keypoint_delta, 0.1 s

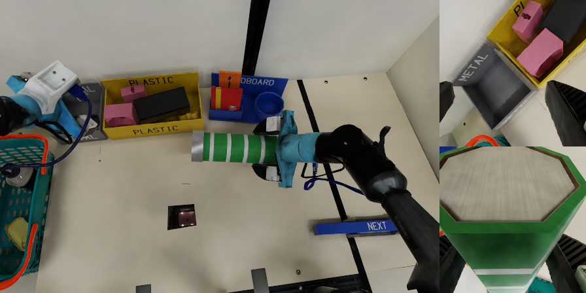R 110 586 260, -50 80 34, -4 37 -93, 68. L -326 513 339, 4 79 62, 74 39 -54, 89. Camera 706, 2 91 42, 100 -2 0

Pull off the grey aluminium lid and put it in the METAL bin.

R507490511501501484500480560 L570486504507507475552488522
